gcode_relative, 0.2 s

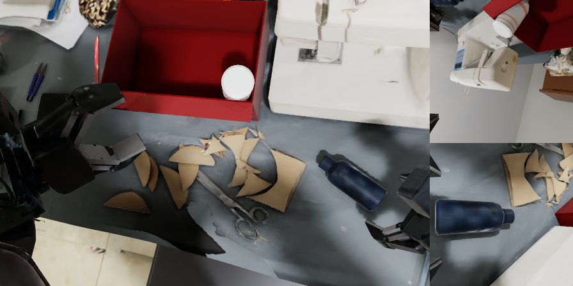R 263 -326 55, 26 51 -82, 89 -46 0, 88. L 276 31 310, 68 -68 -27, 37 0 93, 90. Camera 182 -169 713, 19 22 -96, 21 -96 -18

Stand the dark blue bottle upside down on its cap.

T1 G91 G1 X2.9 Y4.6 Z-8.1 A0.0 B0.0 C0.0 S74.6
T2 G91 G1 X0.0 Y0.0 Z0.0 A0.0 B0.0 C0.0 S89.7
